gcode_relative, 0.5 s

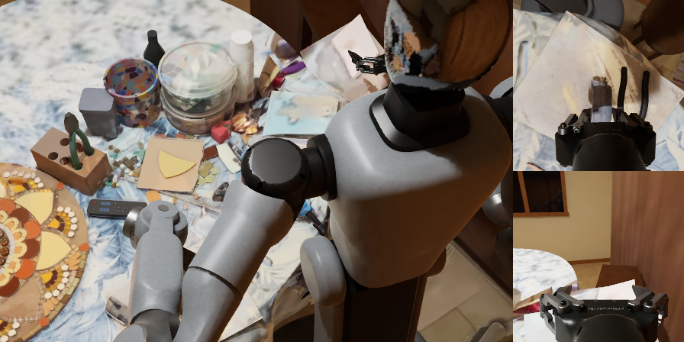R 544 -211 161, 95 17 -26, 17 -99 -1, 102. L 73 408 36, 1 0 -100, -72 69 -1, 37. Camera -546 420 1363, 55 -17 -82, -30 -95 0

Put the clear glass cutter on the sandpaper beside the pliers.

T2 G91 G1 X0.5 Y0.3 Z-15.4 A-0.1 B0.1 C0.0 S51.8
